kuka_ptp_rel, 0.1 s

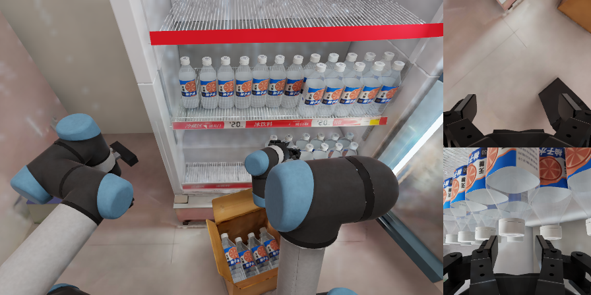R joints -178 -69 126 -199 -134 208, 570 -319 494, 60 -67 -44, 74 67 0, 40. L joints -205 -116 116 -89 -90 19, 330 298 590, -2 0 -100, -69 -73 1, 85. Camera -59 0 1216, 67 -3 -74, -7 -100 -2

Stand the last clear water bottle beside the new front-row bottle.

R: PTP_REL {A1 0.00, A2 0.13, A3 -0.07, A4 -0.06, A5 0.00, A6 0.00}
R: GRIP(40.2)
